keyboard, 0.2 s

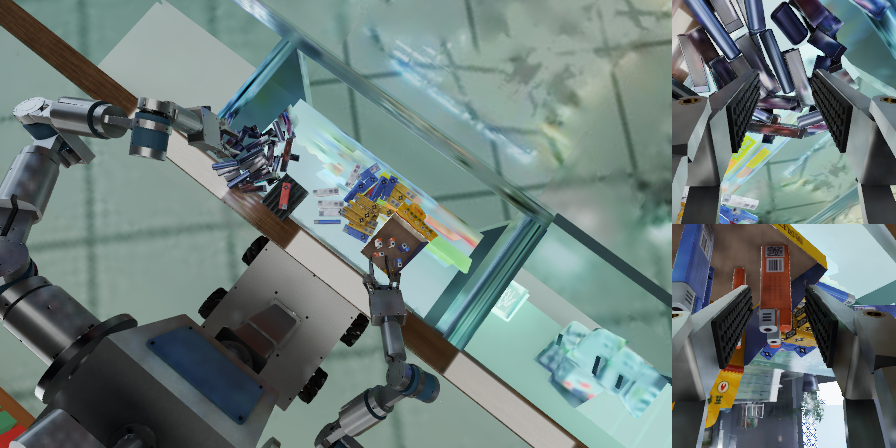R 121 1049 29, -2 73 68, -100 -1 -2, 38. L -284 976 352, 13 98 16, -8 -15 99, 38. Camera 1125, 0 99 13, 100 0 0

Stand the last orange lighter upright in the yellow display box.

R> d3 r14 s27 z2 L> z2
